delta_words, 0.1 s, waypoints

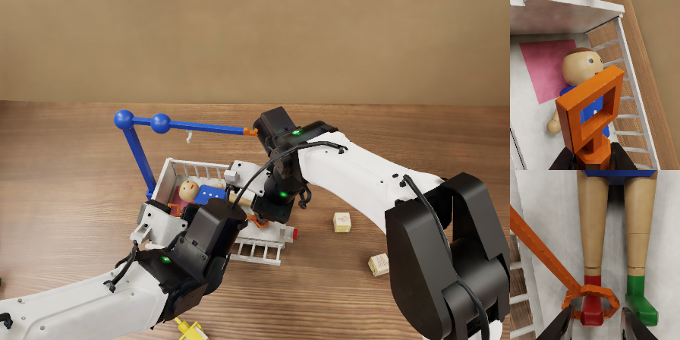R -7 631 379, -32 94 12, 30 -2 95, 27. L -127 580 346, -19 51 84, 37 -75 55, 14. Camera 703, -3 80 61, 100 4 0

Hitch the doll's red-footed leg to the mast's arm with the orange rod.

R left 1 down 5 near 2 tipnear 1 close 1 L up 1 tipaway 0 close 14
